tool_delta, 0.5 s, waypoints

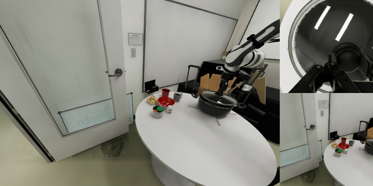R 672 342 677, 0 100 -1, -54 -1 -84, 45. Camera 537, 1 47 88, 100 -1 0

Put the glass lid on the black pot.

R497498522501500500460
